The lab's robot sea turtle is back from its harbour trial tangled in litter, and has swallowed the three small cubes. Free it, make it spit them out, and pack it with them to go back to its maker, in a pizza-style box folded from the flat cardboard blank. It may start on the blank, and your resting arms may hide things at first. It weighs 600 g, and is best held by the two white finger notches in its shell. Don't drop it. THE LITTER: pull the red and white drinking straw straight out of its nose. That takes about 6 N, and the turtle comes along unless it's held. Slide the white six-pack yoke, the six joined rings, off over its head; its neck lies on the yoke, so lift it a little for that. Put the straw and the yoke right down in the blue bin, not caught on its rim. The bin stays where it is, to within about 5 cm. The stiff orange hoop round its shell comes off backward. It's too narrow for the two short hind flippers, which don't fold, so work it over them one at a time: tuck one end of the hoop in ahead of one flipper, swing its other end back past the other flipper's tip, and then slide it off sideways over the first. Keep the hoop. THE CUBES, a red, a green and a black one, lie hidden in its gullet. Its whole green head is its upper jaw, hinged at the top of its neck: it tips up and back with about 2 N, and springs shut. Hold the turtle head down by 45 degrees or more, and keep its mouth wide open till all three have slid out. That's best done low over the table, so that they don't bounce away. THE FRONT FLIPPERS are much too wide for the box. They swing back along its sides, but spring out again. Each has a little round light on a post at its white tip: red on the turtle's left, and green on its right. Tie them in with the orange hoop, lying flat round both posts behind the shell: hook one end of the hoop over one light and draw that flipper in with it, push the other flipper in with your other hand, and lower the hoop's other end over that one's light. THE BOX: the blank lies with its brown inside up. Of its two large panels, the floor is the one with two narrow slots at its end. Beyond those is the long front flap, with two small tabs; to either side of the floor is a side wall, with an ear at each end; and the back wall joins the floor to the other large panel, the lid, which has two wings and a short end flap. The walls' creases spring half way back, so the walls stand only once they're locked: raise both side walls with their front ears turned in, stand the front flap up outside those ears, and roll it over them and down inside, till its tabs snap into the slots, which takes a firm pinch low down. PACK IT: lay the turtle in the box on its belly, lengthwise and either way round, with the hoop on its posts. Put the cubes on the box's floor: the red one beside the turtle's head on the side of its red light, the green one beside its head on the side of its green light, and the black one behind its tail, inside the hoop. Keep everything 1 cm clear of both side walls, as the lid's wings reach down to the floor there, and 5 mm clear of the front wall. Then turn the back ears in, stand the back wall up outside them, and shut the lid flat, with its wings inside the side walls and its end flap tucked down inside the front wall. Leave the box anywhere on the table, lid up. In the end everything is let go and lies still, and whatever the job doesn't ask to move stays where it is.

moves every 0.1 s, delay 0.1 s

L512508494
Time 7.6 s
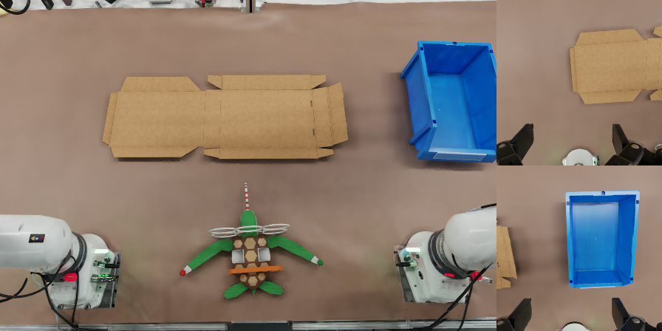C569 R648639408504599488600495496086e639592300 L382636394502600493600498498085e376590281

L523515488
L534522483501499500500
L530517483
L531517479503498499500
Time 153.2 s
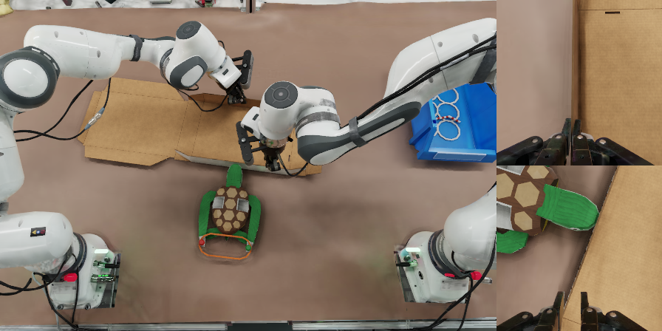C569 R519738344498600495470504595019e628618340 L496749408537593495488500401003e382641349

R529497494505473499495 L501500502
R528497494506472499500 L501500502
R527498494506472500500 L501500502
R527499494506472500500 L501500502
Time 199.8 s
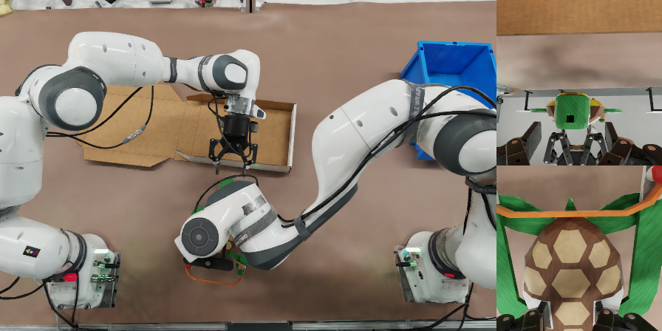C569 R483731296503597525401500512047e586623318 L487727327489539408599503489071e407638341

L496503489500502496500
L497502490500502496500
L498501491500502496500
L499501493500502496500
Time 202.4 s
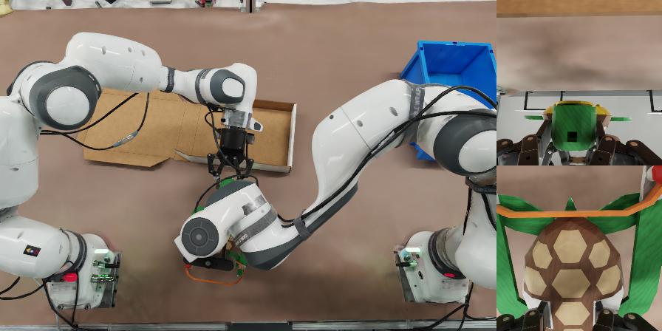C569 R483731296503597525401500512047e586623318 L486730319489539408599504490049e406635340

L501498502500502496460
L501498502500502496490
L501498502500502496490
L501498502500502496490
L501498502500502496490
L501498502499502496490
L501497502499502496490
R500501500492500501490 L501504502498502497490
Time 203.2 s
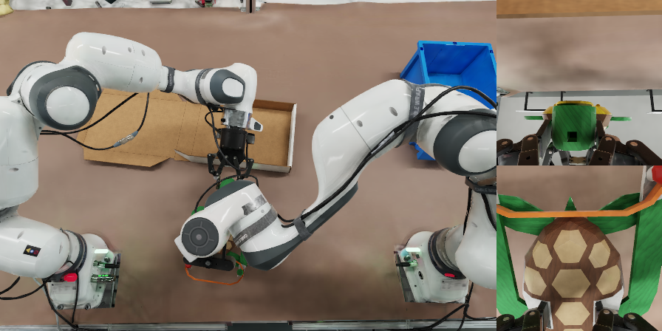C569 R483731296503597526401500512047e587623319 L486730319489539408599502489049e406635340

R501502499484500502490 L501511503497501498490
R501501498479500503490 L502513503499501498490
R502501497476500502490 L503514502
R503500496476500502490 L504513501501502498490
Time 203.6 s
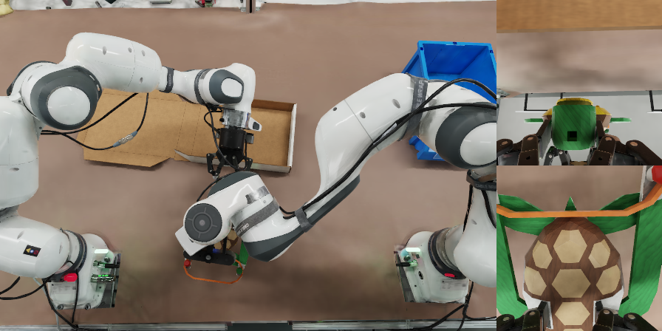C569 R482731297500599517401499512047e589623322 L485732320490539408599502490049e406635340

R503499495477501501490 L504511499503502498490
R502498494477501502490 L504510498504503498490
R501497494477501502490 L503509498504503498490
R500496495476501502490 L502508498505503498490
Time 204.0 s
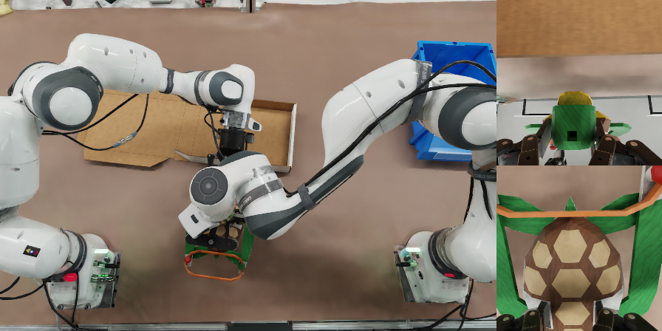C569 R483731297499600500401499511047e594626329 L486735321491541409600501490049e406635340

R499495495476501503490 L501507498505503499490
R499493496476501503490 L500506498505502499490
R498492496475501503490 L499505498505502499490
R498491496475501504490 L499504498503503500490
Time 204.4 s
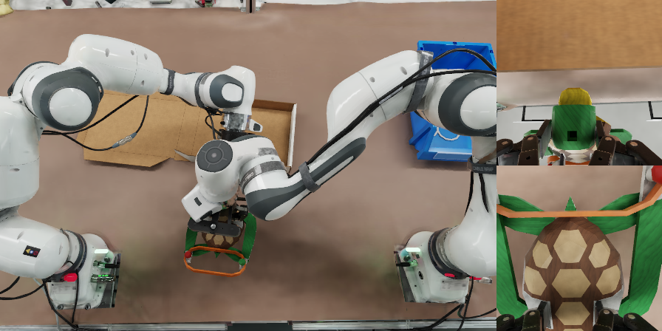C569 R484731298498599483401500511047e598631336 L487737321491545411600500490049e407635340

R496490497475502504490 L498503498502503500490
R496490498475502504490 L497503498501503500490
R496490498475502503490 L497503498501503500490
R496489499474501503490 L497502498501503500490
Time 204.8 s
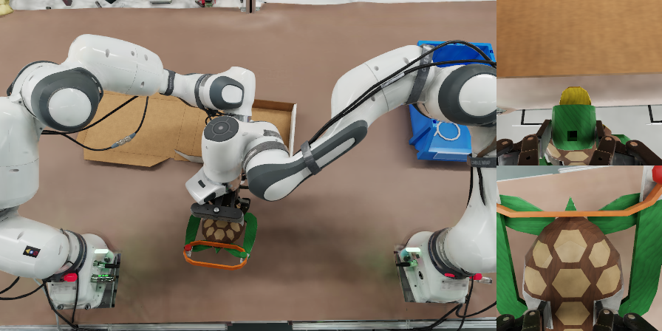C569 R484729299496594465401499511047e602637343 L487739321492546412600500491049e407634340

R497489499474501503490 L498502498
R498488500474501503490 L498501498
R498487500474501503490 L499500498
R499487501473501503490 L499499498
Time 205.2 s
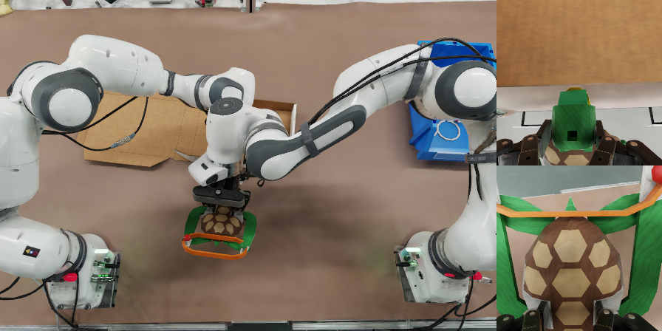C569 R484727300494587452401499512047e605643347 L486740321491547412600500490049e407634340

R499486501473501503490 L499499498
R499489499478501503490e509530513 L499498498
R499491497483501502490 L499498497
R499493495488500501490 L500497497
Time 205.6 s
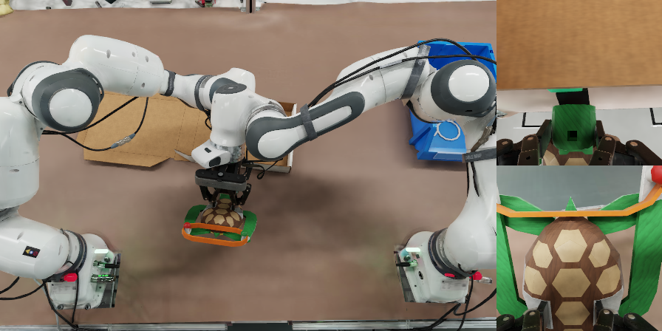C569 R484725302491577437401499513047e608650351 L486740321491548413599500489049e407635340

R500494494491500501490 L500497498
R500494495492499501490 L500496499
R500494495492499501490 L500496499
R500490493492499501490 L500492497
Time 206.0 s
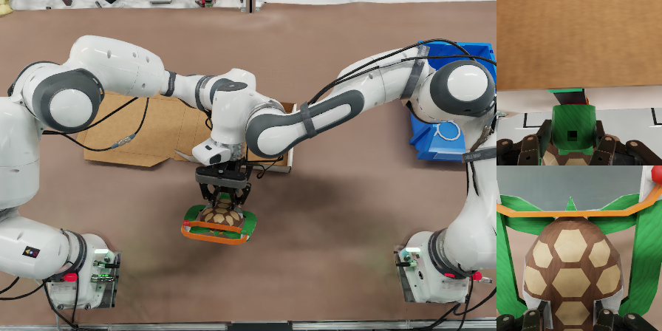C569 R484725302491577436401499513047e608651351 L486740321490548413599500489049e407634339

R500485492492499501490 L499487496
R499481488492499501490 L499483492
R499477485492499501490 L499479489
R499479481492500501490 L498482485
R499483478493499501490 L498486481
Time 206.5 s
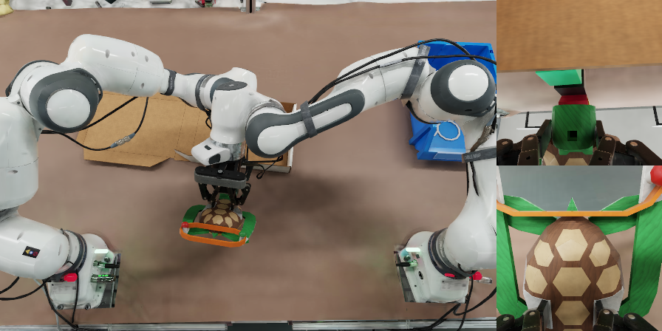C569 R483723301491576436401499513047e608651351 L486738320489548413599500487049e407633339

R499487476493499501490 L498490479
R499490475494499501490 L497494478
R499492475494500501490 L497495477
R499492476494500501490 L497496477
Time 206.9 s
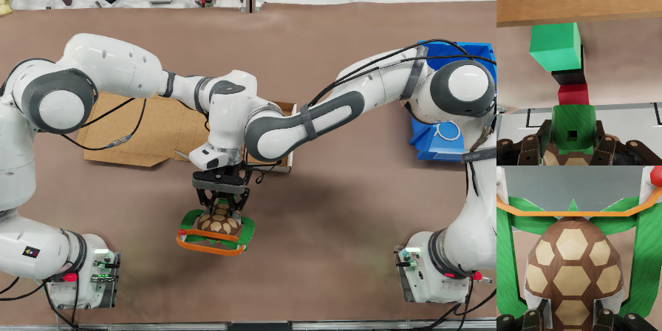C569 R483721296491575435401500513047e607650351 L485736316489548413599500487049e407630337

R499492477494500501490 L497496478
R499492477495500501490 L497496479
R499492478495500500490 L497495479
R499492478495500500490 L497495479
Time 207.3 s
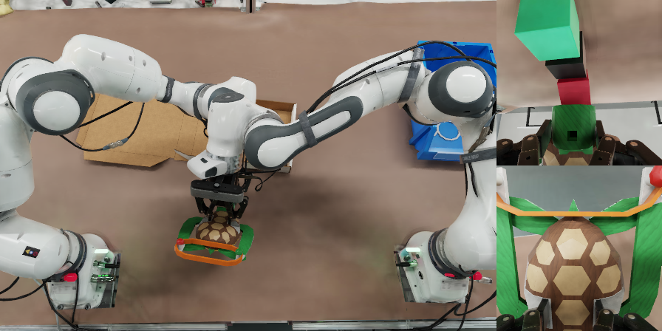C569 R482721291491575434401499512047e606650350 L485736310488548413599500487049e406627335

R499492478495500500490 L497496479
R499492478495501500490 L497496479
R499492478496501500490 L498496479
R499492478496501500490 L498496480
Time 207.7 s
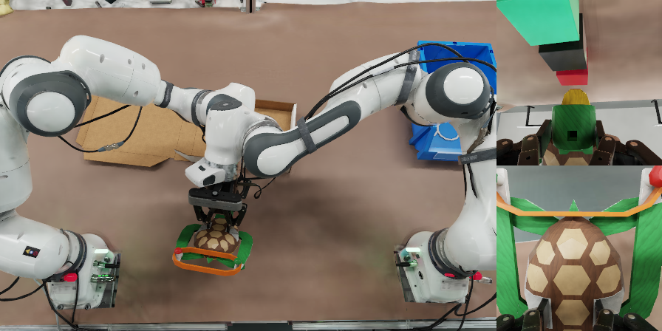C569 R481721285492574434401500512047e604650349 L484736305488547413599500487049e406625334

R499493479496501500490 L498496480
R499493479496501500490 L498496481
R499493481497501500490 L498496482
R500493482497501500490 L499496484
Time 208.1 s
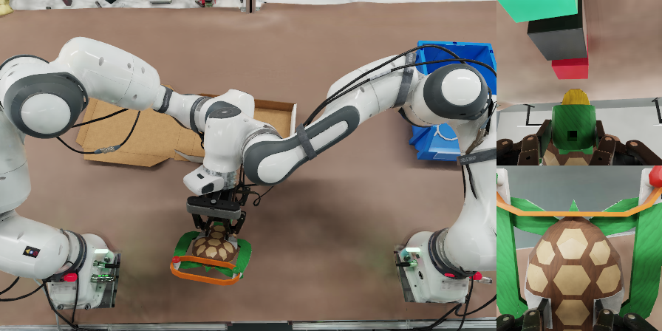C569 R481721280491574433401499512047e603650349 L483736300488547413599500487049e406623333

R500494484 L499497486
R501494486 L500497488
R501494487 L500497488
R501495487 L500497489
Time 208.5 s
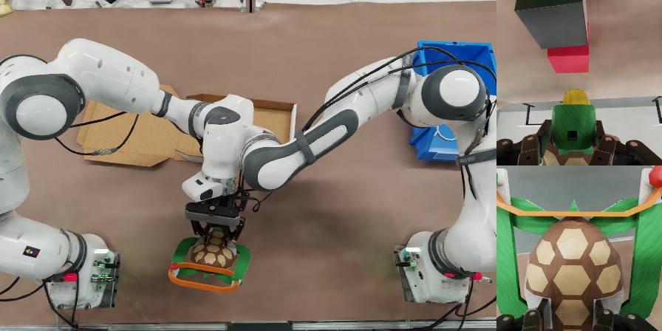C569 R480720277491573433401499512047e602650348 L483735296488547413599500487049e406622331

R501495488 L500497490
R501495491 L500497493
R501495494 L500497496
R502495496 L501497498
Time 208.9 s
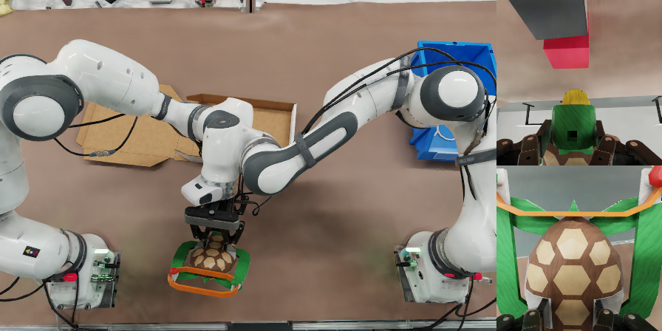C569 R480720274491573432401499512047e601650348 L482735294488547412599500487049e406621331

R502495497 L501497499
R502495497 L501497499
R502495497 L501497499
R502495497 L501497499
R502495497 L501497499
R502495497 L501497499
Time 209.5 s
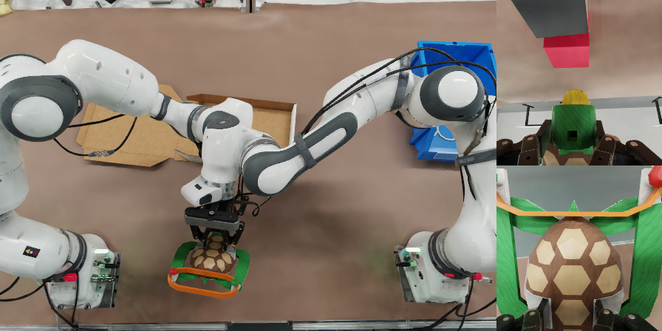C569 R480720274491573432401499512047e601650348 L482735294488547413599500487049e405621330

R502495498 L501498500
R502496498
R502497499
R502497499
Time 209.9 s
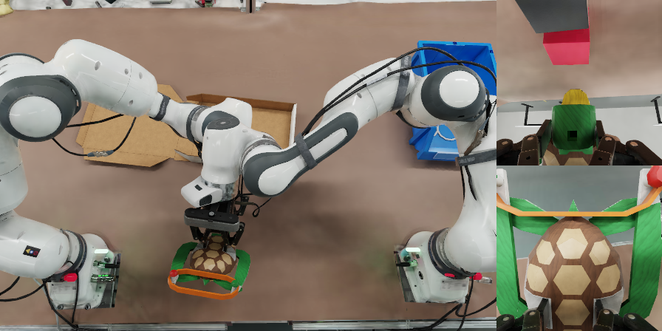C569 R480720273491573432401499512047e601650347 L483735293489547413599500488049e405620330

R501497499
R501498500
R501498500
R501498500
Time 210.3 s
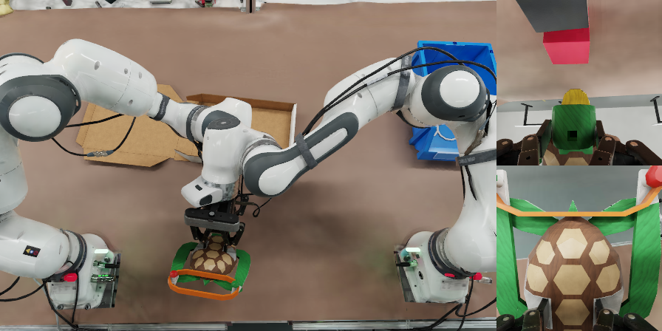C569 R480719273491573432401499512047e601649348 L483734293489547412599500488049e405620330

R501498499
R501498499
R501498499
R501498499
R501498499
R501501497505500499490
R500505494511500498490 L501501501
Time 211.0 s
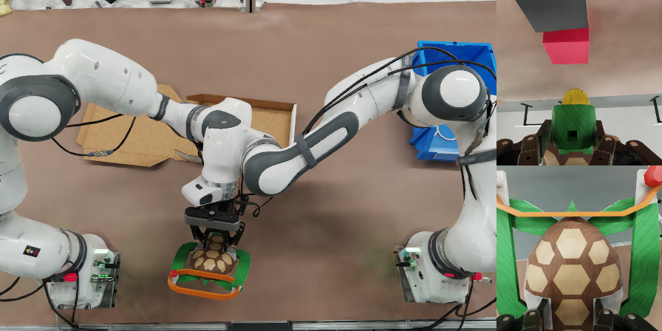C569 R480719273491573432401499513047e601649347 L483734293489547412599500488049e405620330

R500508492518500497490 L500500501
R499510491522499497490 L500500501
R499511491525499496490 L499499501
R498511492526499497490 L499498502
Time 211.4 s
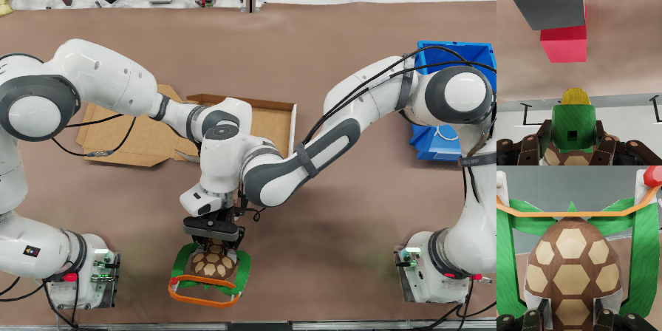C569 R480721272492580441401500513047e599643344 L483734293490547412599499488049e405620330

R498511494526499497490 L498498502
R497510495525499497490 L497497503
R497508497525499498490 L497496503500500501490
R497507498525499498490 L497494504499500501490
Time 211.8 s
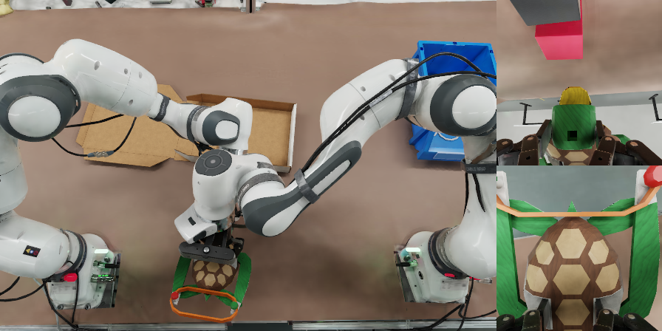C569 R481725269496592462401501513047e593632333 L484733292490546412599499489049e405620330

R496505499525499498490 L496493504498501502490
R495504501526500498490 L495492505496501502490
R494502502526500497490 L494490505495501502490
R494502503526500497490 L494490505494501502490
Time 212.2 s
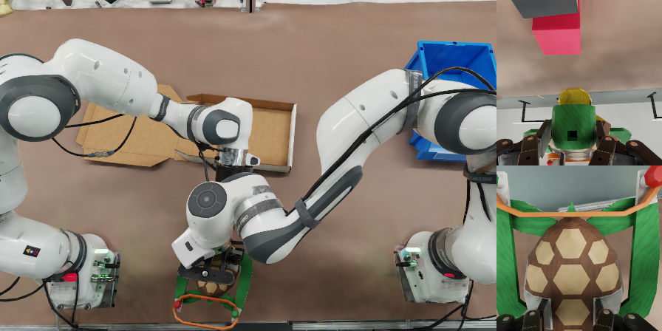C569 R481727268498598482401500512047e589626324 L484732292491544411599499489049e405620330

R494501504526500497490 L494490505493501502490
R494501505526500497490 L494490505492502502490
R495500505525500497490 L495490504492502502490
R495499506525500497490 L495490504491502502490
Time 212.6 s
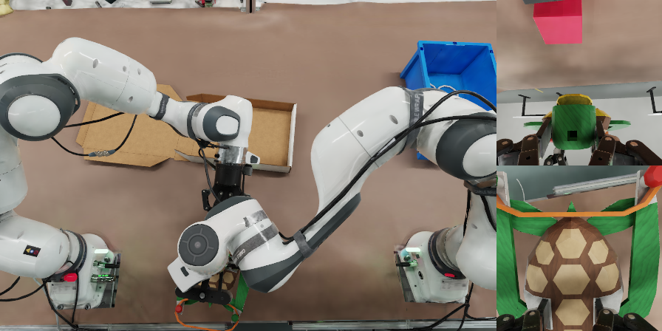C569 R481728268500600501401500512047e585622315 L484729292490541409599500489049e405620331

R495498505519500498490 L495493504493501502490
R495497505514500498490 L495495505494501501490
R495496505509500499490 L495498505496501501490
R495495506508500500490 L495498506496501501525
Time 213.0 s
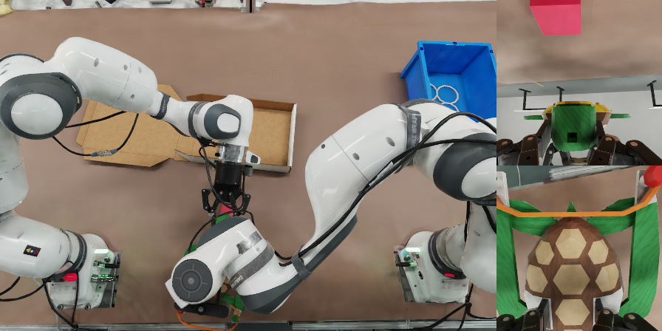C569 R481729268502599515401501512047e581621308 L484727292490537408599499489049e405621331

R495495505507500500490 L495498506496501501525
R495495505507500500490 L495498505496501501525
R494495505507499500490 L496499505497501501520
R493495506506498500490 L498501503497501501508
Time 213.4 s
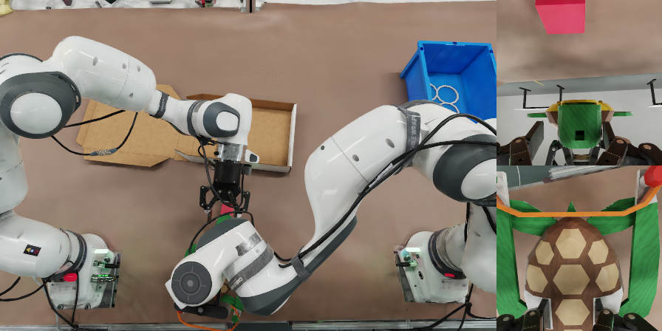C569 R482729268503599515401501514047e581621308 L483726292490536407599499489070e404621332

R492495507506498500490 L499501501498502501500
R492495508506498500490 L500501500498502501500
R492495508506498501490 L500502500498502501500
R492495508506498501490
R492495508506498501490
R492495508506498501490
R492495508506498501490
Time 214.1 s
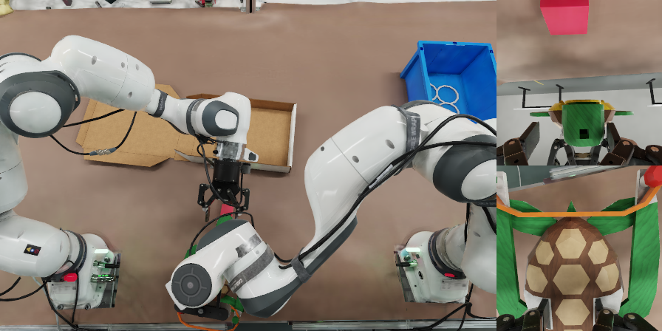C569 R482729268503599516401501514047e581621307 L483726293490536407599499489074e404622332

R492495507506498501490 L500502500
R492495505504499500490 L500503500
R493496502 L500503500
R494498502 L499503500
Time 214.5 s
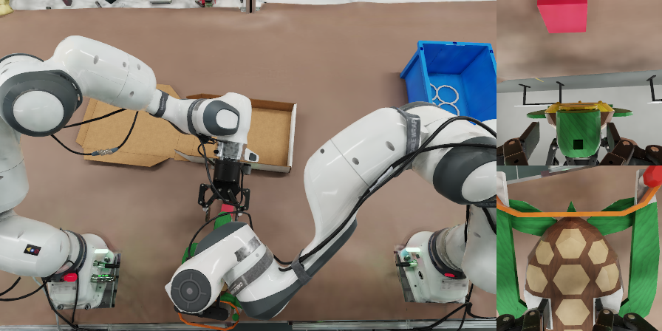C569 R481728269503598520401500513047e581621307 L483726293490533406599499489074e404623333

R495500502 L499503501
R496501502 L498503501
R496501502 L498503501
R496501501 L498503501
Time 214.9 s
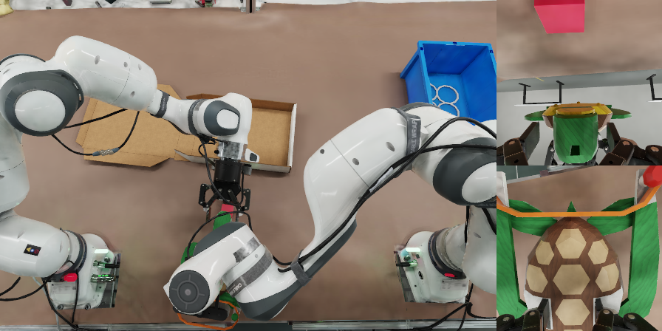C569 R481727269503598520401500513047e580621306 L483726293490533406599499489074e404623333

R496501500 L498503501
R497502499 L498503501
R498502499 L497503501
R499502499 L497503501
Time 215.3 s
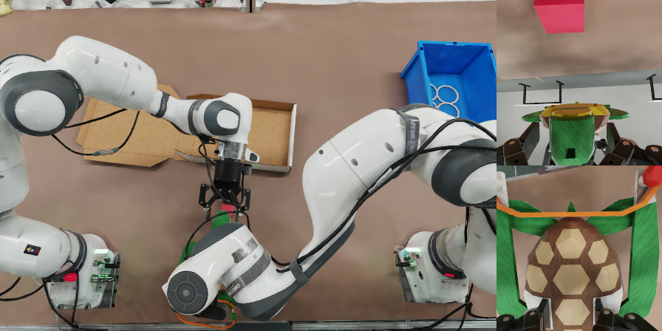C569 R480727269503598521401500513047e580622306 L483726293490533406599499489074e404623333

L498503501
L498503501
L498502501
L500496513
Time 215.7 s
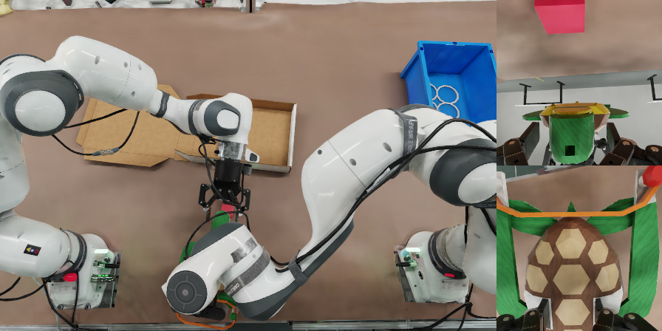C569 R480728269503598521401500513047e580622306 L483726293490533406599499489074e404623333

L501490525
L503485538502500502500
L503482544502498502500
L498485544506492505500
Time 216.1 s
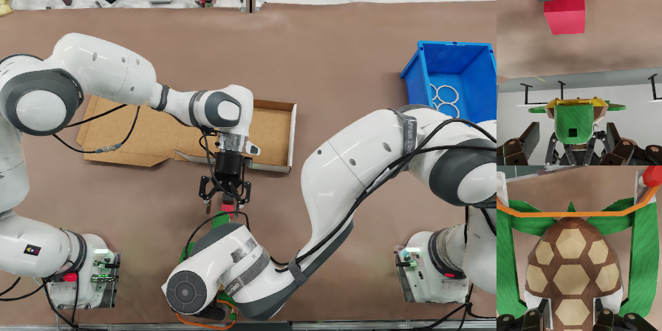C569 R480728269503598521401500513047e580622306 L484722301490534406599498488074e403623334

L493489541509485508500
L485494533511480510500
L480496526513477511500
L478497518514475512500
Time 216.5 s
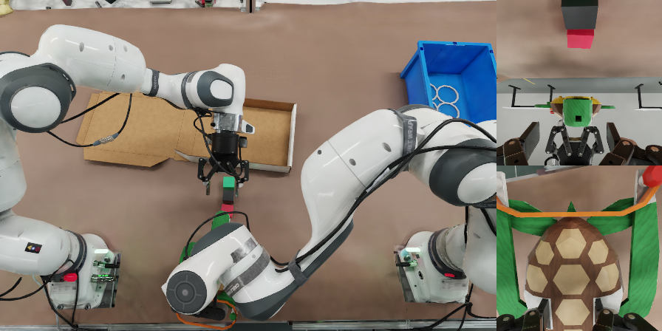C569 R480728269503598521401500513047e580622306 L483720312498538408600504500074e400621333

L476499511515474512500
L476500509516473513495
L475501509516473513495
L474502510516473513494
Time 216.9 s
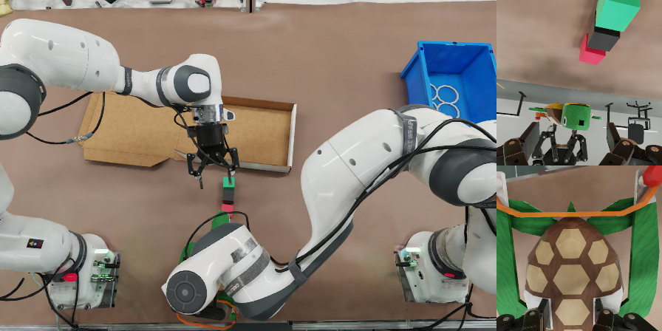C569 R480728269503598521401500512047e580622306 L479721318515549414597512523072e393610325

L473503511516472513500
R504500515500506500490 L473503511516473512500
R507500530500512500490 L474503511515474512500
R507501533500513501490 L477503509512479510500
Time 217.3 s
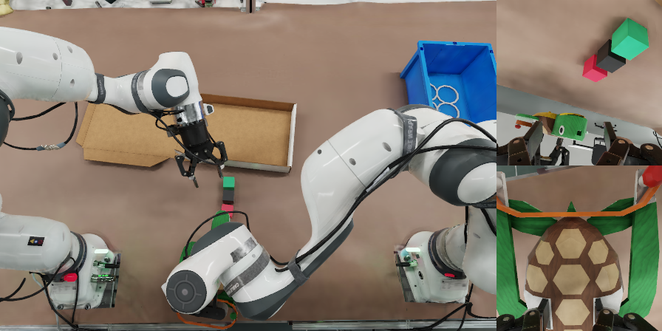C569 R480728271503598521401501513047e580622307 L474721322528561426587517546068e390600311

R510501540500517501490 L478503510512479510500
R513501542500520501490 L479503512512478510500
R514501533500518500490 L481503510510480508500
R517501535499519500490 L479502511511479509500
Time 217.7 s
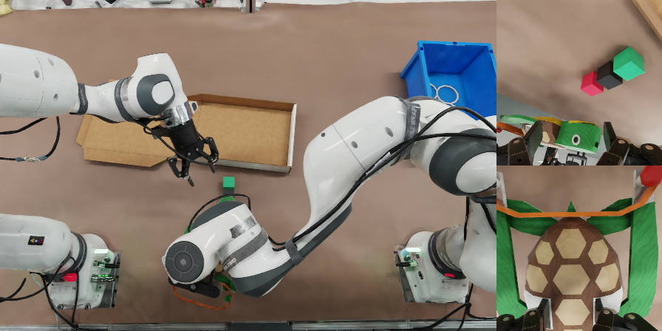C569 R480728283505598521404500527047e582622311 L470722325534570437577518562068e389595299

R519501536499521500490 L477502513512477509500
R518500530499519500490 L479502512511480508500
R519499534499520499490 L477502512511479509495
R520498537500521499490 L476502513512478509495
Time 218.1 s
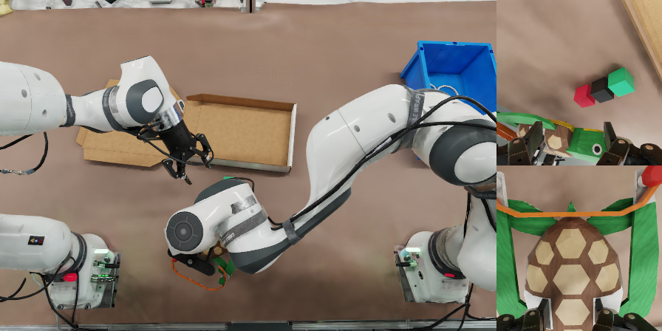C569 R482729294508598519409500541047e584622315 L466723328538577449564517574068e388592290

R519497532500519500490e514484498 L479501512511480508495
R518496535500520500490 L478501511511479508500
R518495538500521500490 L477501512512478509500
R514494531500519501490 L480502510511480508500
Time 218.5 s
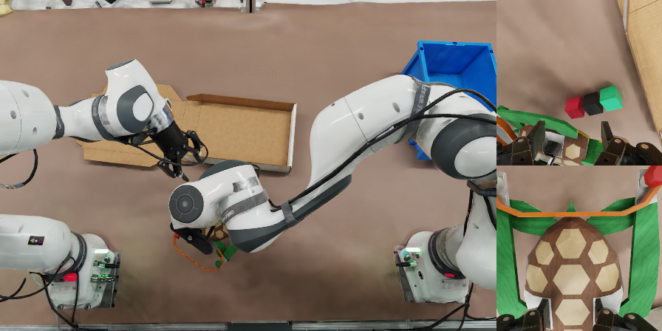C569 R485730305513598518417501555047e587622317 L462724332540583462550515585063e388591280

R514495535500520501490 L478502510512479508500
R514496537499521501490 L477501512512478509500
R513496531499519501490 L478501511511480508500
R513496535499520501490 L477500512512479508500
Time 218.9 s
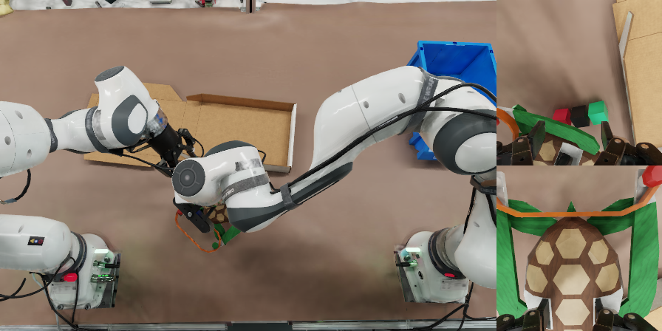C569 R488730318515597516428500569047e589621320 L458725336538590477533510594063e388591270

R514496537499522501490 L476500513513478508500
R512496531499520501490 L478500511511480507500
R513496534499521501490 L481499507509485505500
R513496536499522500490 L485498505506490503500
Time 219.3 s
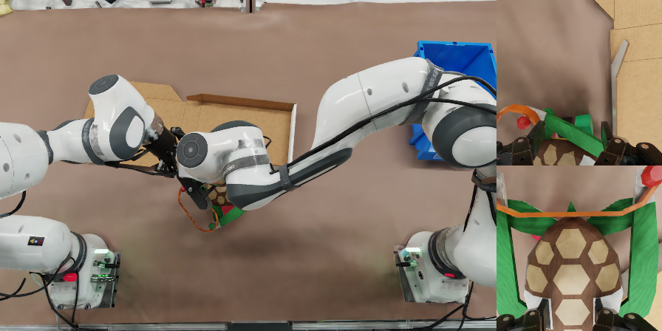C569 R490730328517598514438500579047e591622322 L455726338535593489520504598063e388591264

R512496530499519500490 L488498504505492502500
R512497533499520500490 L490498504504493501500
R512498535499522500490 L490498503504494501500
R511498529498520500490 L490498503503494501500
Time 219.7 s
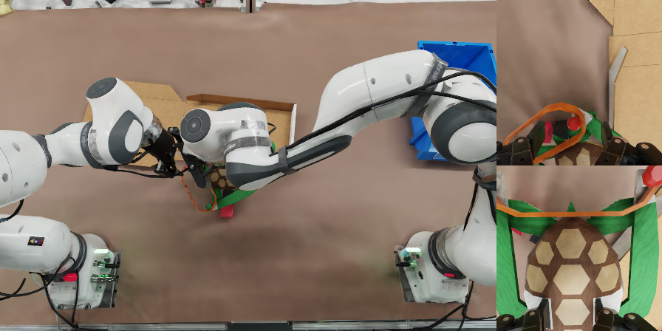C569 R492730340519597512451498587047e592622324 L454726338534594491517503598063e388591262

R511499532498521501490 L490499503503494501500
R510501534497522501490 L490498503503494501500
R508502529497520501490 L490498503503494501500
R508503532497521501490 L490498503503494501500
